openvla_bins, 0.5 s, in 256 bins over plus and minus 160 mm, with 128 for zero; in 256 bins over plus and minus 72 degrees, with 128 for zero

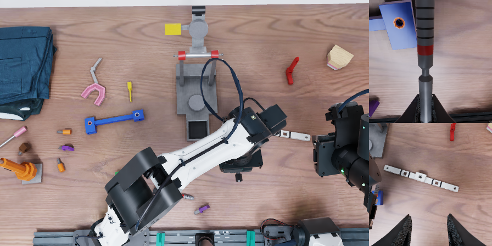R 285 33 638, -6 -31 95, 99 -14 2, 31. L 139 117 816, 9 47 88, 99 -9 -6, 9. Camera 891, 0 -33 -94

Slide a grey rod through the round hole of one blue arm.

46 149 176 122 113 78 102 92 108 122 97 125 75 0
